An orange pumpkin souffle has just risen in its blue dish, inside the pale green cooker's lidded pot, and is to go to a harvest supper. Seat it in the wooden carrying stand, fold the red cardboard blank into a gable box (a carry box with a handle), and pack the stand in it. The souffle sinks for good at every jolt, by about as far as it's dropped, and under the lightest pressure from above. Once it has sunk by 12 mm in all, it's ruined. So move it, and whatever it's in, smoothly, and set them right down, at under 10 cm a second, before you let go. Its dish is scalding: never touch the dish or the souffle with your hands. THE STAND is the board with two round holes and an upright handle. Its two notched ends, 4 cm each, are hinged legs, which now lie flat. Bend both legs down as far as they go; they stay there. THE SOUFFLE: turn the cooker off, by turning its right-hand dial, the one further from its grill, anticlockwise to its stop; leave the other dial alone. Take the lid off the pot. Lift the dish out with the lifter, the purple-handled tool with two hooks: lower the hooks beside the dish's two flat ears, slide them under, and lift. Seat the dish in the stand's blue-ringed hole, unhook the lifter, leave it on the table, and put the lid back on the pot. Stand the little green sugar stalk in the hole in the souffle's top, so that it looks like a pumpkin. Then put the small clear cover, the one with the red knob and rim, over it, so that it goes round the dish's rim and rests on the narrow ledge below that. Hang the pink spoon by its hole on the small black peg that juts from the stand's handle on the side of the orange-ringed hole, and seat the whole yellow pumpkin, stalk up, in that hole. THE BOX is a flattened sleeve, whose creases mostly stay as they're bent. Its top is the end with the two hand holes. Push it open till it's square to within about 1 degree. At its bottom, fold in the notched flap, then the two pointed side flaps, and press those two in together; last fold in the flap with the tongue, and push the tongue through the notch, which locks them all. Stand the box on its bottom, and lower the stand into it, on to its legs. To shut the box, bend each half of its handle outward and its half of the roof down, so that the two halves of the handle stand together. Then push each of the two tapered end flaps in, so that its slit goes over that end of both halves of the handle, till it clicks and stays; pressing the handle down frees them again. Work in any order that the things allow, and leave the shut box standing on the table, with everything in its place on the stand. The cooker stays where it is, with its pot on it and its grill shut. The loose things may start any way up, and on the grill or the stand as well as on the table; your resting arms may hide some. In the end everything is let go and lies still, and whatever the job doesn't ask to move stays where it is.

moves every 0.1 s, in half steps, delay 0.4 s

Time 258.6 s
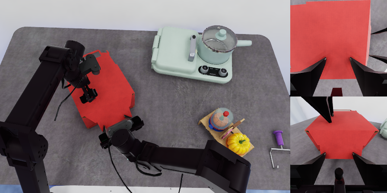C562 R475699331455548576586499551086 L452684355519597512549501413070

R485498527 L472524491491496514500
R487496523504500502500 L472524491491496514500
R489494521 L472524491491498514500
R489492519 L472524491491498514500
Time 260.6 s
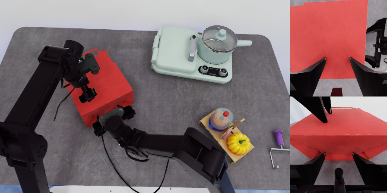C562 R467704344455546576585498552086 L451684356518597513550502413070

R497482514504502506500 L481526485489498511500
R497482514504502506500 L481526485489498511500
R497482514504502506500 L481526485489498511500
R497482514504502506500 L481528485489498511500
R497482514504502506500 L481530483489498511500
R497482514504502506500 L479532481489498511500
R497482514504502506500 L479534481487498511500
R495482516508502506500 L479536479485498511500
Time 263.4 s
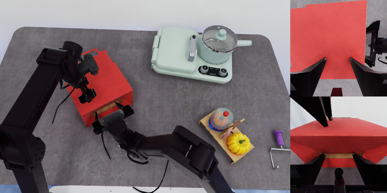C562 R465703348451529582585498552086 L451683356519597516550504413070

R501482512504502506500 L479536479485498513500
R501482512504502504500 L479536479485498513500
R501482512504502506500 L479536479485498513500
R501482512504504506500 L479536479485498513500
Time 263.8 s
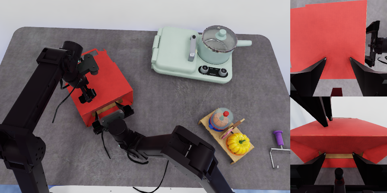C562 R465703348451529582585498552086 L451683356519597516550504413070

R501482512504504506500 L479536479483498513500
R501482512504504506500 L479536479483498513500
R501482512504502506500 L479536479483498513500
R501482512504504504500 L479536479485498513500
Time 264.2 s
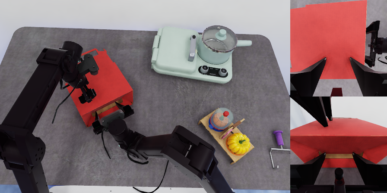C562 R465703348451529582585498552086 L451683356519597516550504413070

R501482512504502504500 L479536479485498513500
R501482512504504506500 L479536479485498513500
R501482512504504506500 L479536479485498513500
R501482512504504506500 L479536479485498513500
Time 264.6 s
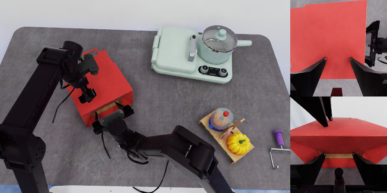C562 R465703348451529582585498552086 L451683356519597516550504413070

R501482512504504504500 L479536479485498513500
R501482512504504506500 L479536479483498513500
R501482512504504506500 L479536479483498513500
R501482512504502504500 L479536479483498513500
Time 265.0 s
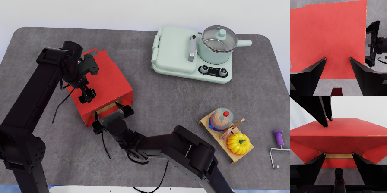C562 R465703348451529582585498552086 L451683356519597516550504413070

R501482512504502504500 L479536479485498513500
R501482512504504506500 L479536479485498513500
R506482502502504506500 L479536479485498513500
R512482495 L479536479485498513500
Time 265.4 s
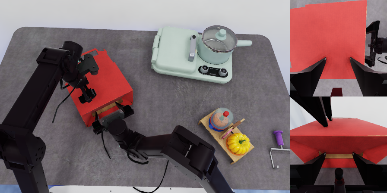C562 R465703348451529582585498552086 L451683356519597516550504413070

R515484487 L479536479485498513500
R515484485502504504500 L479536479485498513500
R521480477500504502500 L479536479483498513500
R526476465498504502500 L479536479483498513500
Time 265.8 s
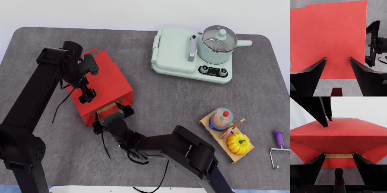C562 R465703347451529582585498552086 L451683356519597516550504413070

R530472454494504500500 L479536479483498513500
R533474446490504497500 L479536479485500513500
R524482465494504498500 L479536479485498513500
R528472461492504498500 L479536479485498513500
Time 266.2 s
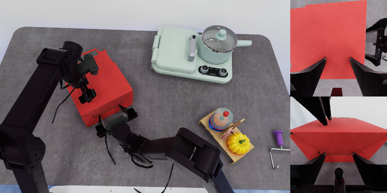C562 R469702343451529582586498551086 L451683356519597516550504413070

R537462446490502495500 L479536479485498513500
R535456448492504498500 L479536479485498513500
R526468459492502498500 L479536479485498513500
R519488481494504496500 L479536479485498513500
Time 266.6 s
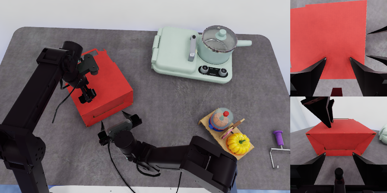C562 R474698334452534581586499551086 L451683356520597516550504413070

R510494495 L479536479483498513500
R506498500 L479536479483498513500
R504494500 L479536479483498513500
R504494502 L479536479485498513500
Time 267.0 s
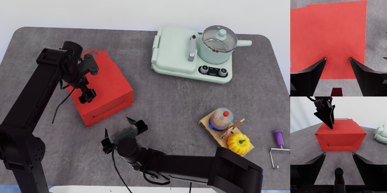C562 R479691325453539579586499552086 L451683356520597516550504413070

R504494502 L479536479485498513500
R502492502 L479536479485498513500
R502492502 L479536479485498513500
R504494502 L479536479485498513500
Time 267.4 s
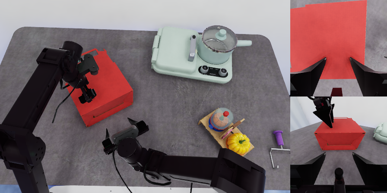C562 R480691325454540579586499551086 L451683356520597516550504413070

R502492502 L479536479483498513500
R502492502 L479536479483498513500
R502492502 L479536479483498513500
R502492502 L479536479485498513500
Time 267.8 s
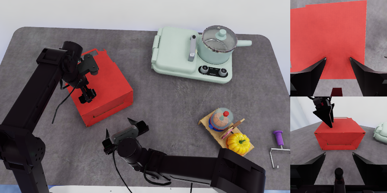C562 R480691325454540579586499551086 L451683356520597516550504413070

R502492502 L479536479485498513500
R502492502 L479536479485498513500
R500494500 L479536479485498513500
L479536479485498513500
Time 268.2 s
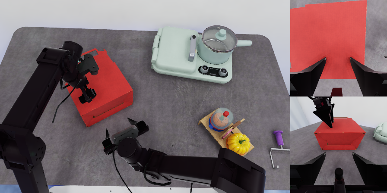C562 R480691325454540579586499551086 L451683356520597516550504413070

L479536479485498513500
L479536479483498513500
L479536479483498513500
L479536479483498513500
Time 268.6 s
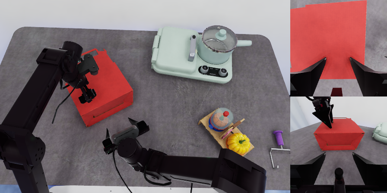C562 R480691325454540580587499550086 L451683356520597516550504413070

L479536479485500513500
L479536479485498513500
L479534481485498513500
L479536479485500513500
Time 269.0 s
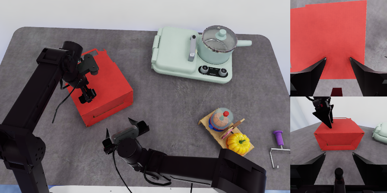C562 R480691325454540580587499550086 L451683356520597516550504413070

L479536479485498513500
R524496499496510502460 L479514481485498513460
R548492499494518502460 L479492481485496513460
R568492498490528501460 L472482495496486508461
R578496496488532499473 L478472503504478496480
R564500495490526499486 L482470509508478494492
R566500495488526499500 L483474513511476491500
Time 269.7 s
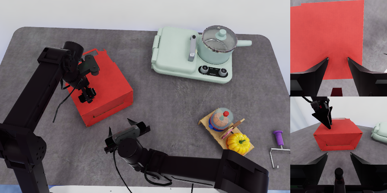C562 R482689325457540581588501547061 L451684354519597512549501413047

R574500496486530499500 L485480515513472487500
R566500497490526499500 L485484517513476489500
R566498495490528499500 L485482519513476489500
R576494496488532501500 L485480519513474487500
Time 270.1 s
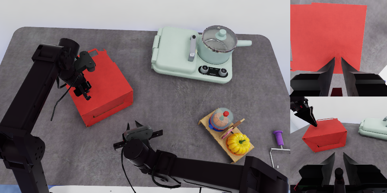C562 R494686324470544585595505531025 L449680354521597515558500418018

R568494498490528499500 L483480515511476489500
R568494498490528499500 L483480519511476487500
R574494496490530499500 L483480521511474485500
R566492497492528500500 L483482519511476487500
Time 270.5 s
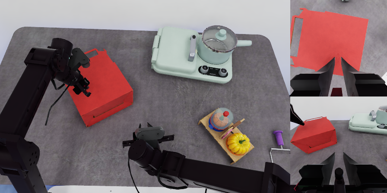C562 R506685323484550585599507514025 L449677357528593524568499427018

R568492498492528500500 L483484521511476485500
R576490496490530501500 L483486527511474483500
R568490496490528499500 L481488525509476486500
R566492495490528499500 L481488527509476484500
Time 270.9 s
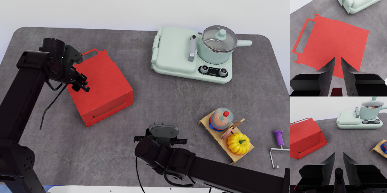C562 R518682322499555584600509496025 L448674360534588534577495437018

R576492494490530499500 L480490531509474480500
R566492493490526499500 L478492529509478484500
R565492491488526499500 L478492531509478482500
R573492490486528499500 L478492533509476478500
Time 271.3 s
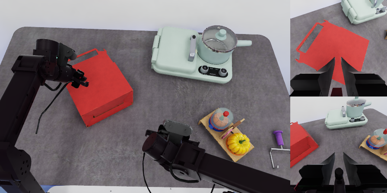C562 R530680321512560579597510478025 L447672363539582542584488447018

R565492491488526499500 L476492531507478482500
R565492491488526499500 L474492531507478480500
R573492490488528501500 L474494533507476478500
R565492489490524501500 L474496529505478482500
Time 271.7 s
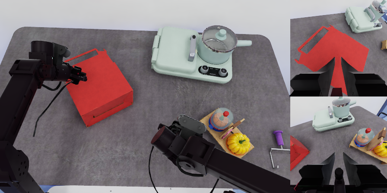C562 R543678321525564573591509460025 L446672368545574550587477456018

R563492489488524501500 L474492529505480480500
R571492490486528501500 L472494531505480476500
R563492489488524499500 L471498527505482480500
R561492487488524499500 L469496524505482478500
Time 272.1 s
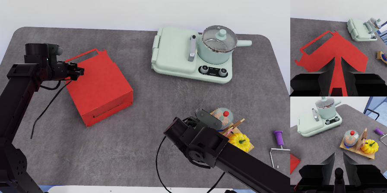C562 R555675320536568563582508444025 L444671373549566557587465466018

R569490488486528501500 L469494524505480474500
R559492489488524499500 L471494523505482478500
R549494489488518499500 L467492522505482476500
R547494490488516499500 L463490520506482468500
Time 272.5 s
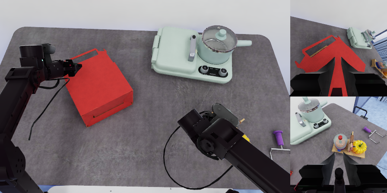C562 R567673319545572552572505430025 L441671376553557563583452472018

R530498492490510499500 L455490518504482464500
R510502493494502500500 L457488514504482462500
R502504494 L458486508504486460500
R502504494 L456486504504488460500
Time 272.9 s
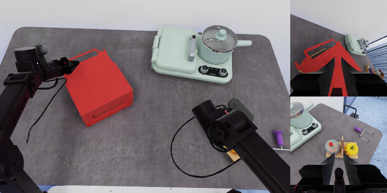C562 R578671318552575540559503419025 L438670379558545568575438477018

R502504494 L454486494502490460500
R502502496 L457486486502492460500
R502504496 L455492480498496460500
R502504494 L453498478496498460500
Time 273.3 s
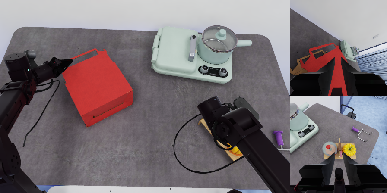C562 R580671318553576538556502417025 L432669380563529572558421482018

R502504496 L453520478492500462500
R502504496 L455538480488502463500
R502504494 L468524490493500478500
R502504494 L472520493493498486500
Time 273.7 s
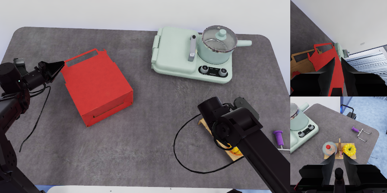C562 R580670318552576538556502417025 L426668376568513572534408484018

R502504494 L474524493495498488500
R502504494 L470536492491496485500
R502504494 L472528495493496488500
R502502496 L478516499496496492500
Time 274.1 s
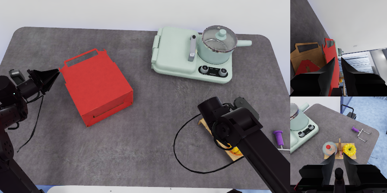C562 R580670318552576538556502417025 L421675372573504568515402490018

L480512499496494494500
L482512499496494496500
L482512499498494496500
L480514501498494496500
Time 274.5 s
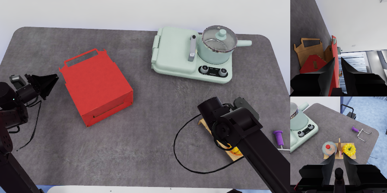C562 R580671318553577537557501418025 L418681369575501566506400495018

L480512501498494496500
L482510501498492496500
L484504503500492496500
L486500505500492498500
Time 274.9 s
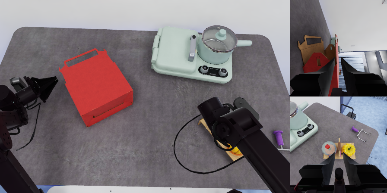C562 R580671318553577537557501418025 L417683368577501564503400498018

L486498505500492500500
L486498507500490500500
L486496507502490500500
L486494507504490500500
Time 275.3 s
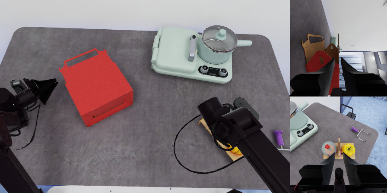C562 R580671317553577537557500418025 L417685367577500564500400500018

L486494507504490500500
L486496507502490500500
L486498507500490500500
L486500507500490500500
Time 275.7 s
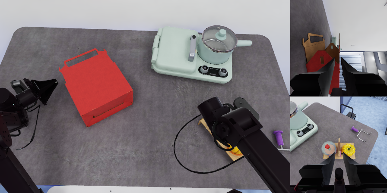C562 R580671318553577537557500418025 L417686367577500563500400501018

L486498507502490500500
L486496507504490500500
L486496507504490500500
L486498507502490500500
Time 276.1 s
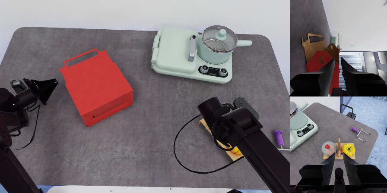C562 R580671318553577537557500418025 L417686367577500563500400501018

L486500507500490500500
L486500507500490500500
L486498507502490500500
L486496507502490500500
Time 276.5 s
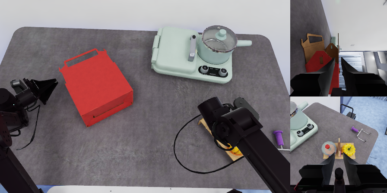C562 R580671318553577537557500418025 L417685367577500563500400499018

L486496507502490500500
L486498507502490500500
L486496507502490500500
L486496507502490500500
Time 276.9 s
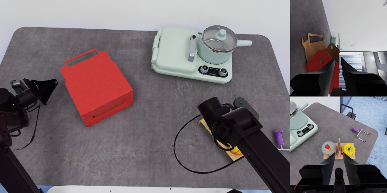C562 R580671318553577537557500418025 L417686367577500563500400500018

L485496509502490500500
L484498509502490500500
L486496507502490500500
L486498507502490500500
R512516507 L497498518502490500500
R523532515 L511498527502490500500
R517526513 L507498524502490500500
R513522515 L507500526502490500500
R515522515 L506500530502488500500
R515524515 L512500531500490500500
R507516510 L501502524500488500500
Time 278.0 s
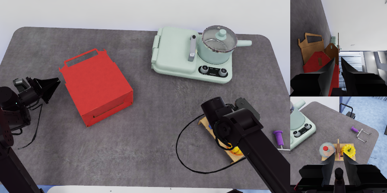C562 R583674319553577535556499417025 L420685368578500563500400500018

R506512508 L495502522502488500500
R506512508 L495500522502488500500
R508512508 L499498522502490500500
R506512506 L497498520502490500500
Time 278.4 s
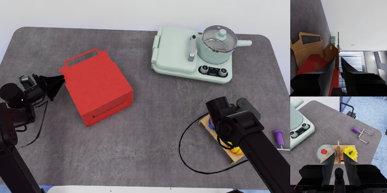C562 R586678321553577536556500417025 L424685371578500562500400500018

R506512506 L495500520502488500500
R506514506 L497502520500488500500
R506512506 L497502520500490500500
R502508504 L491502516500490500500
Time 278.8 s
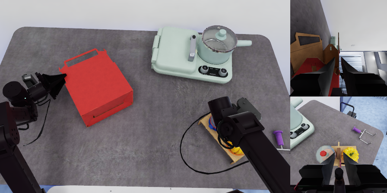C562 R587680322553577536557500418025 L426685373578500562500400500018

R500504504 L487502511502490500500
R500504502 L487502511502490500500
L487500511502490500500
L487500509502490500500
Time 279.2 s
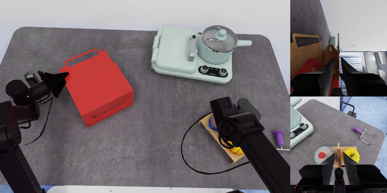C562 R588682323553577536557500418025 L428685375578500563500400500018

L487498509502490500500
L487498509502490500500
L487500509500490500500
L487500509500490500500
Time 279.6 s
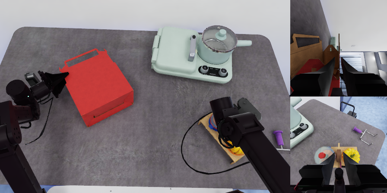C562 R588682323553577536557500418025 L428686375578500563500400500018

L487500509500490500500
L487498509502490500500
L487498509502490500500
L487498509502490500500
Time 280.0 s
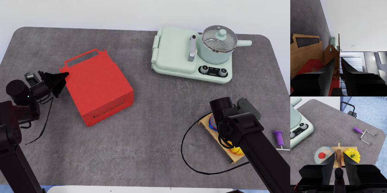C562 R588682323553577536557500418025 L428686375578500563500400500018

L487498509502490500500
L487498509502490500500
L490498505502494502500
L494498504
L494500502
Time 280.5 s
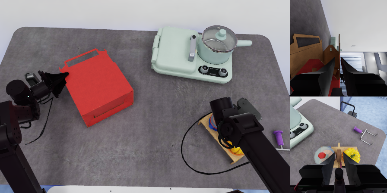C562 R588682323553577536557500418025 L427686376577500564500400500018

L496498502
L496496502
L496498502
L496498502
